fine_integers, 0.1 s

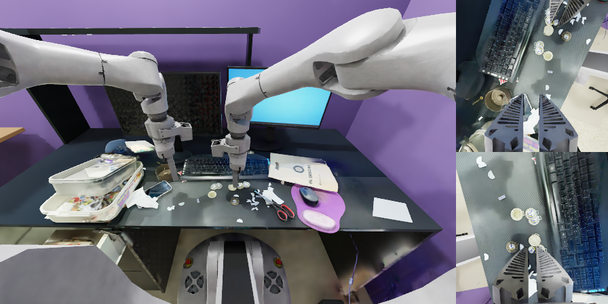R 274 -7 46, 1 0 -100, 99 -17 1, 19. L 259 242 117, 1 -1 -100, -93 -38 0, 40. Base. Camera -232 25 579, 81 0 -59, 0 -100 0
27448,-706,4562,23943,20237,49,1853,25933,24216,11723,26056,-17506,134,3981,0,0,0

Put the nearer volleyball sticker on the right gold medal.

28464,267,3855,23053,21214,98,1632,25944,24210,11725,26082,-17489,147,3937,-20,16,-4
